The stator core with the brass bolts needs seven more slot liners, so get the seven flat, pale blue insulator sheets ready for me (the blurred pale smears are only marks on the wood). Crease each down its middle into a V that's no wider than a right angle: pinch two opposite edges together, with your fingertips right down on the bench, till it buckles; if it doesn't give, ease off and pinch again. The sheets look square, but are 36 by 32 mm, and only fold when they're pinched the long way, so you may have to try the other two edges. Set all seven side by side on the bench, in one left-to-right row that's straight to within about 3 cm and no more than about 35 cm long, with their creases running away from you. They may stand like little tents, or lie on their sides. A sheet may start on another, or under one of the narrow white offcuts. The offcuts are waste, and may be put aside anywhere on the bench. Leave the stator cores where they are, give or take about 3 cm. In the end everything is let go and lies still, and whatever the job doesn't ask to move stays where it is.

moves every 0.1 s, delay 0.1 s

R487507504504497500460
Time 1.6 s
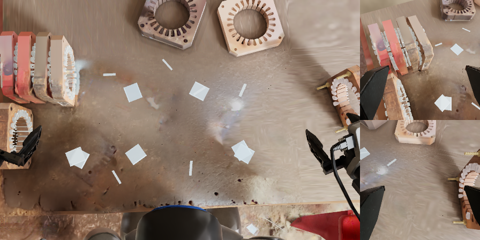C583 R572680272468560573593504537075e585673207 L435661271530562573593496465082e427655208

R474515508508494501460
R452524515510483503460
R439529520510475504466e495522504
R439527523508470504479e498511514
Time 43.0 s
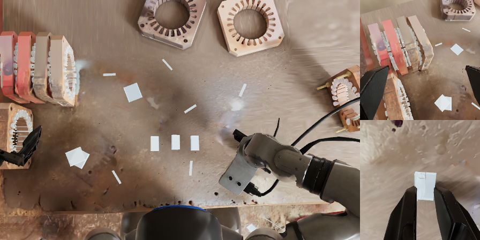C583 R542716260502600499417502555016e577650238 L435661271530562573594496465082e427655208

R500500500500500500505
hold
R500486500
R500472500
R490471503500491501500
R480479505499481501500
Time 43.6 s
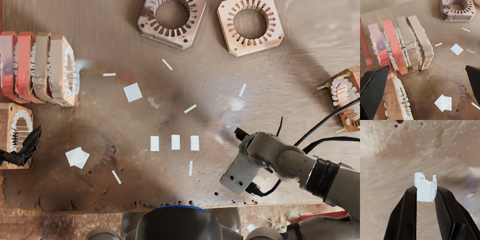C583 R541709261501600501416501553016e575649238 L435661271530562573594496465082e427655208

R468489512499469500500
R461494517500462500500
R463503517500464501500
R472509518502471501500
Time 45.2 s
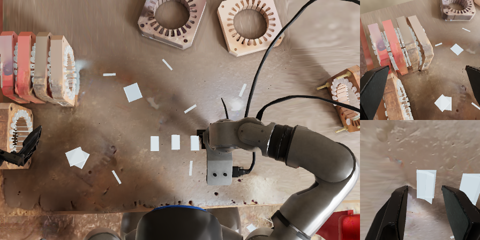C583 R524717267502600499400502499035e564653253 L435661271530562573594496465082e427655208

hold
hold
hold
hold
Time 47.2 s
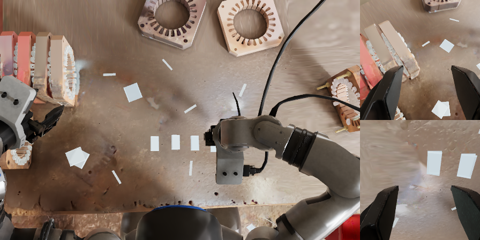C583 R532703268501600502400501500055e569648246 L452671286541576550580497440051e431655232

R523491496 L544539536485519515500
R509496497 L543542534486518517500
R500500497 L540548527486516519500
L537550522487515520500
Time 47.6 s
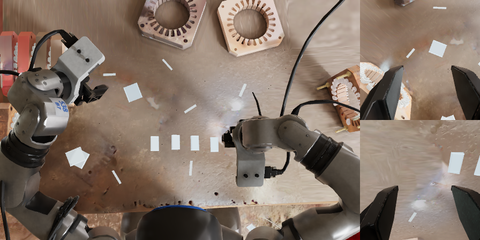C583 R536701267502600501400502499055e572647242 L468686296535590526564497423051e441656248

L527556510486517525500
L517560501486519528500
Re498494499 L501548494489516526500
Re498493499 L494534493493514522500
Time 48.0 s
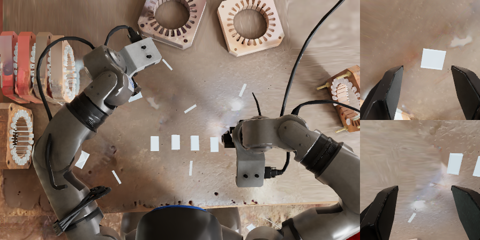C583 R536701267502600501400502499055e572647242 L478707296511599500544495410051e454660258

R502501499 L492514497498508513500
R501502499 L496503500500504506500
L498496503
L499495503
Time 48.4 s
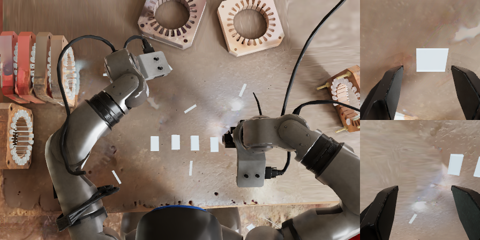C583 R536701267502600500400502499055e572646242 L476712294500600496538496408051e458662260

L499495504
L499495503
L499495503
L500496502
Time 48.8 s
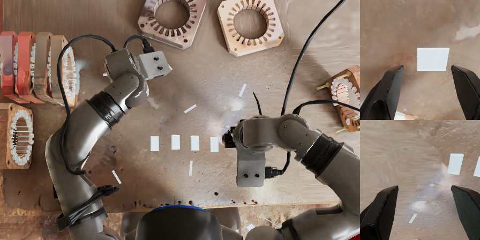C583 R536701267502600500400502499055e572645242 L476712295499600497538497408051e458662260

L500497502
hold
hold
hold
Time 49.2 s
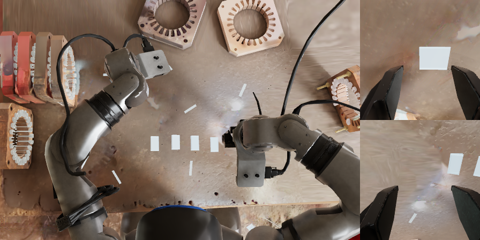C583 R536701267502600500400502499055e572645242 L476711295499600498538498408051e458661260

hold
L501502498
L501505496
L502507494
L502507495
L502507495
L502508496
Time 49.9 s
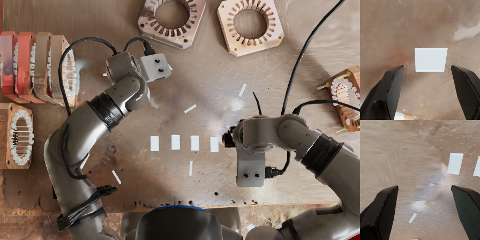C583 R536701267502600500400502499055e572645242 L477713294499600498538499407051e457662260

L502509496
L502509497
L502509497
L502510498
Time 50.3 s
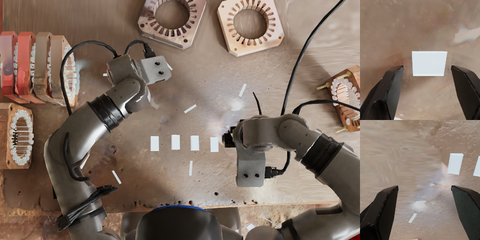C583 R536701267502600500400502499055e572645242 L476715293499600498538499408051e457664260

L502510498
L502507498
L500500500500500500500
hold
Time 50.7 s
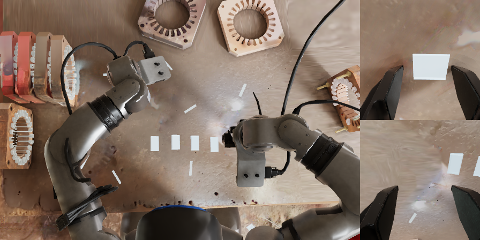C583 R536701267502600500400502499055e572645242 L476716294499600499539499408051e457665260

hold
hold
L501501500500500500461
L501501500500500500461
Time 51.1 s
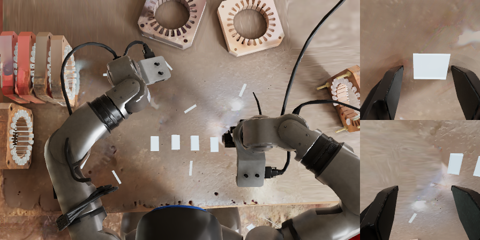C583 R536701267502600500400502499055e572645242 L476716294499600499539499408030e457665260

L501501500500500500475
L500501500500500500489
L500501499500500500493
L500501499500500500493
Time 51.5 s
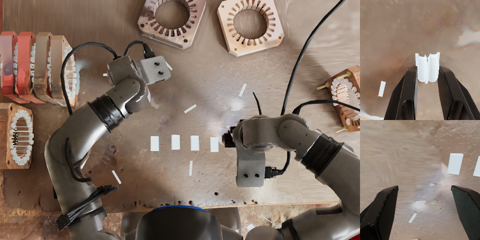C583 R536701267502600500400502499055e572645242 L476716294499600499539499408019e457665260

L500501500500500500493
L500500500
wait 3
L500487499498500499490
L501473499497500498490
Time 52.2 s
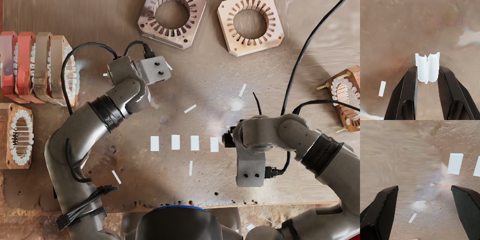C583 R536701267502600500400502499055e572645242 L476715294499600499539499408019e456663259

L500472496498509499504
L498480492499517500500
L499491484500530501490
L502495480500540501490
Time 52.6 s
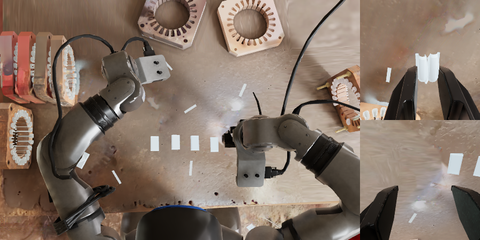C583 R536701267502600500400502499055e572645242 L476707290500600497517497401019e452658257

L503498478501545501504
L504498478501547501500e481488486
L503499478501547500490e483488486
L504500477499547500490
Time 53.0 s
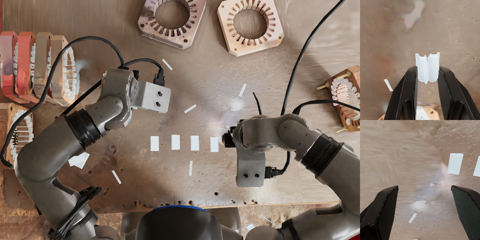C583 R536701267502600500400502499055e572645242 L476706284498600499470498405019e446656253

L503503475498547500504
L503500477500547501500
L502499478501547500490
L502500478500547500490
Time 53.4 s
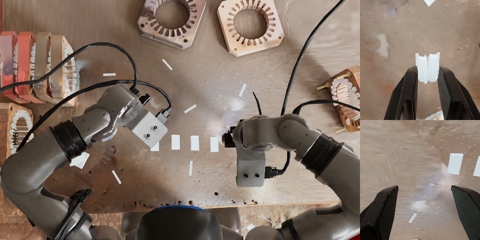C583 R536701267502600500400502499055e572645242 L478707275499600498420498440019e441654248

L501500477500547500504
L502500477500547500500
L501506480500539500490e498497497
L501512484500532501490e501499500
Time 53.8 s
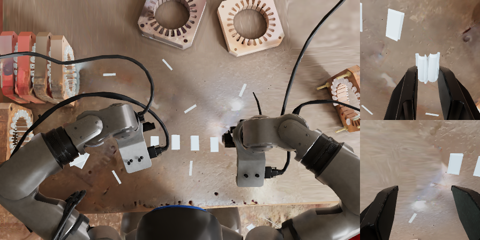C583 R536701267502600500400502499055e572645242 L478707269499600499401499483019e439655247

L499520490499518501504
L499525494499508501500
L500521498499502500490
L500515499
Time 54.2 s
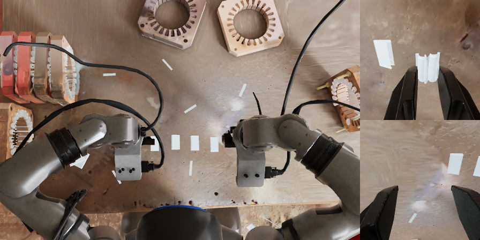C583 R536701267502600500400502499055e572645242 L478714266498600499400498499019e439656247

L500508500500500500519
L499504500500500500519
L500502499499500500513
L500502498
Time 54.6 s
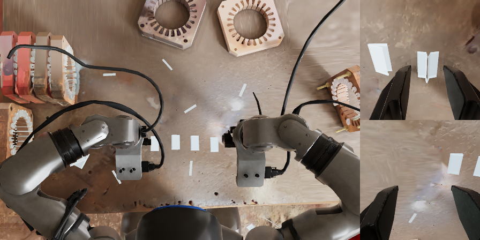C583 R536701267502600500400502499055e572645242 L478716267498600500400498499036e439657248

L500502498
L500501498
hold
hold
